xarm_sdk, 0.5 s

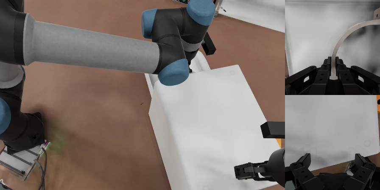R 141 -239 322, -3 -2 -100, 39 -92 1, 85. L 452 44 164, -2 4 -100, -79 -62 0, 8. Camera -1 -1 832, 39 18 -90, 41 -91 0
right.set_servo_cartesian([140.9, -239.0, 322.4, 179.7, 1.8, 22.7])
right.set_gripper_position(849)
left.set_servo_cartesian([451.6, 43.5, 164.0, -179.8, 2.6, -51.8])
left.set_gripper_position(81)

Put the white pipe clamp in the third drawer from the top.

right.set_servo_cartesian([140.9, -239.0, 322.3, 179.7, 1.8, 22.7])
left.set_servo_cartesian([450.2, 45.4, 132.9, -179.8, 2.7, -51.7])
left.set_gripper_position(0)
